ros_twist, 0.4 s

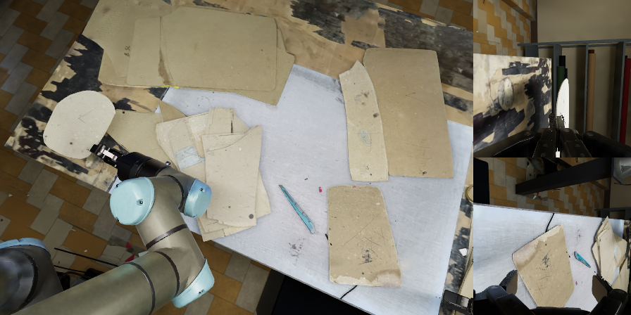R 386 -377 135, 3 74 -67, 3 67 74, 87. L 379 457 102, 6 96 -28, 2 28 96, 2. Camera 326 61 767, 25 11 -96, 40 -92 0

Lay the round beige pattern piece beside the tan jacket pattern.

right_twist: {linear: {x: 0.000, y: 0.000, z: 0.000}, angular: {x: 0.00, y: 0.00, z: 0.00}}
right_gripper: {position: 0.087}
left_twist: {linear: {x: -0.012, y: 0.154, z: -0.080}, angular: {x: -0.19, y: 0.02, z: -0.14}}
left_gripper: {position: 0.000}
